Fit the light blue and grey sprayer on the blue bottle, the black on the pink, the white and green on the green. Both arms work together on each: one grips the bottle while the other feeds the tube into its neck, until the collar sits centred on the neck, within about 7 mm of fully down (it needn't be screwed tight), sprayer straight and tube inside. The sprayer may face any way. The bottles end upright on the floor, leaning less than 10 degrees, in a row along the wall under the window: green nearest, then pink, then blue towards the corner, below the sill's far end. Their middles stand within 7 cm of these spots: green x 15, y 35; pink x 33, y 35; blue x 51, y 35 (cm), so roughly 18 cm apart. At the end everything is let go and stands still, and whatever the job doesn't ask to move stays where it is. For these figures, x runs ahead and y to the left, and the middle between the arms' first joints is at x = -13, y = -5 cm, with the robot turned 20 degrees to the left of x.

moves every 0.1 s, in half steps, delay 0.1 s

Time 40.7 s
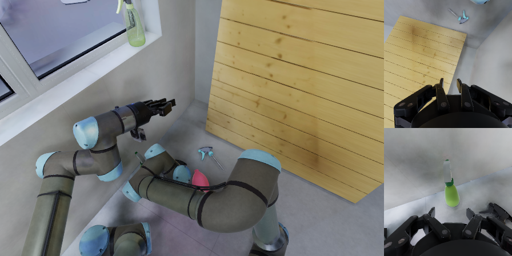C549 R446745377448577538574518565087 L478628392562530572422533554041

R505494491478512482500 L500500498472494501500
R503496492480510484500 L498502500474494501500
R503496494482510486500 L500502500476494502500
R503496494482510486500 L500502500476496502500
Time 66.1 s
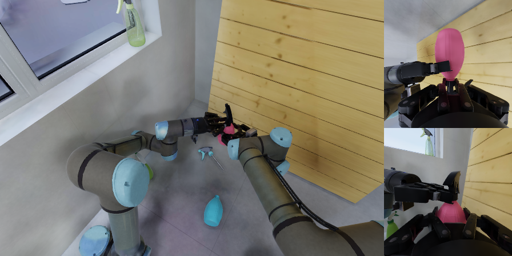C549 R537687413443514581582499558073 L541675410595513529471500596028

L498506500498500500514
L498504500498500500513
L498504500498500500513
L498500500500498500507
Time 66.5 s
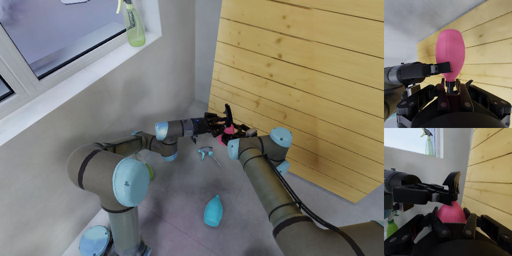C549 R536687413443514581582499558073 L541676410595514529471500596037

L486498497
L475494495
L469490489
L469490489
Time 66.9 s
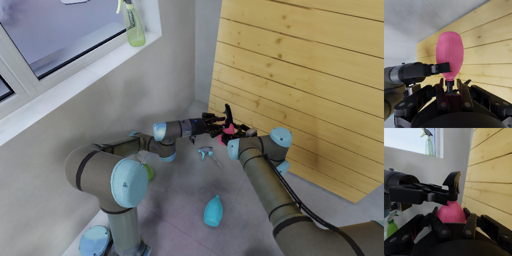C549 R536687413443514581582499558073 L538675409594514530470500595041

L477492492
L479486494
L481482494
L477476490
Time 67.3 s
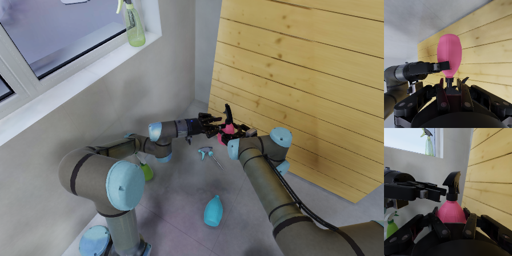C549 R537687413443514581582499558073 L534674408594514530470500595041

L477476490
L481480492
L482480500488498501500
L484478504478494502500
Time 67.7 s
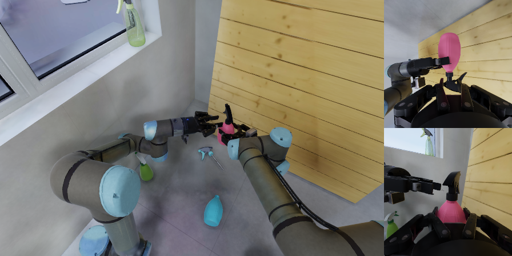C549 R537687413443514581582499558073 L530670407594514530470501595041

L483472506470490503500
L484472506470490503500
L483472506470490503500
L483474506470490503500
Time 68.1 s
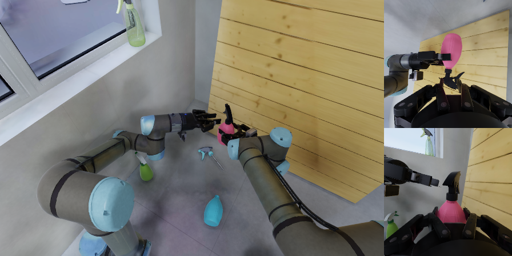C549 R537687413443514581582499558073 L527666408592523532464520591041

L483472506472488503500
L484474506470488505500
L484472506472488505500
L483472506470488505500
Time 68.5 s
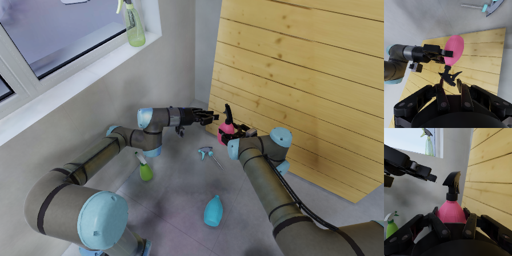C549 R537687413443514581582499558073 L524663408589530533458533584041

L483472506472488505500
L483472506470488505500
L484474506472488505500
L483472506472486505500
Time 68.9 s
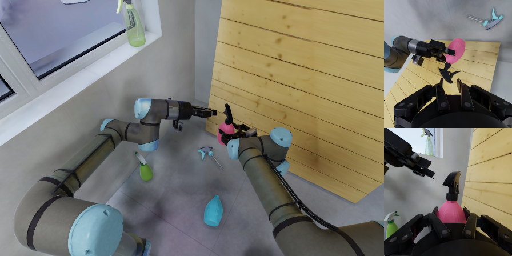C549 R537687413443514581582499558073 L521658410586539533450546573041

L488482503484490504500
L494488501494496503500
hold
hold
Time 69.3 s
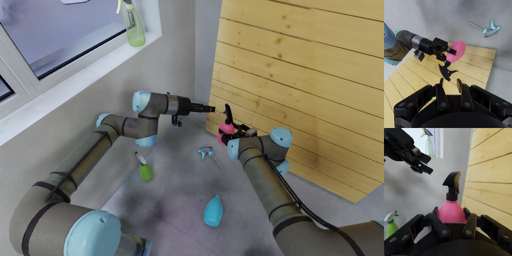C549 R537687413443514581582499558073 L519656410583545534446552566041

L502496500
L502496500
L500496500
hold
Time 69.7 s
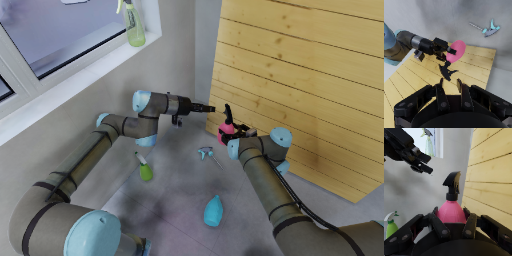C549 R537687413443514581582499558073 L520656410583544533446552566041

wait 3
R485510514
R442536544500496500490
R378574583500490500490
R312614606502484500490
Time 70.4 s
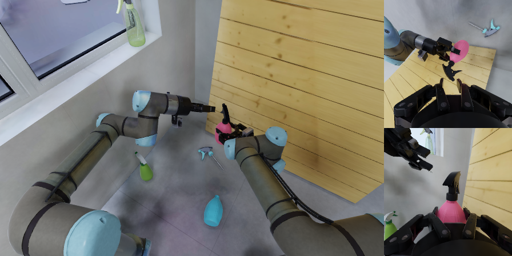C549 R531691417442514580581499559073 L519656410583544533446552566041

R261648603502482500490
R333606561500488500490
R319616541500488500490
R301632525500486502490
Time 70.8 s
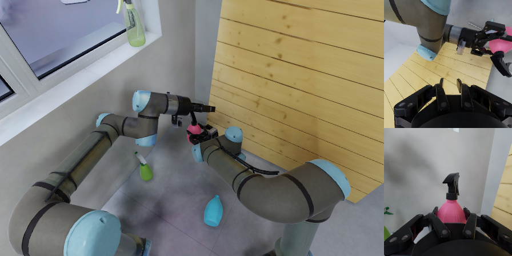C549 R497712433435514575575499566073 L519656410583544533446552566041

R319620517500486502490
R347608498500490502490
R366596488500492500490
R364600484500490500490
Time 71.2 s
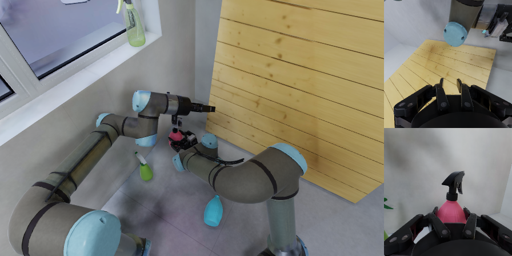C549 R466733435429513570570499571073 L519656410583544533446552566041

R441546490
R483512496
R496500498
hold
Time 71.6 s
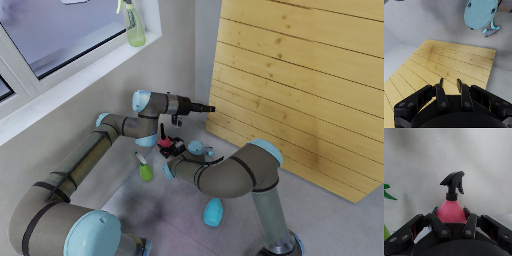C549 R454742433427513567568499573073 L519656410583544533446552566041

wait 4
R500512500
R500524500
R500524500
R502516500
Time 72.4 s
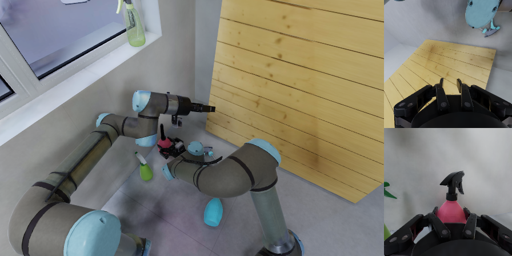C549 R454744433427513567568499574073 L519656410583544533446552566041

R502510500
R502510500
R502510498
R502506498500500500515
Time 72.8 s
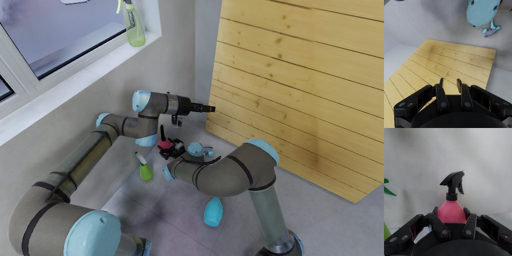C549 R454746433427513567568499574073 L519656410583544533446552566041

R504504498500500500515
R502502498500500500515
R504502498500500500512
R511500491
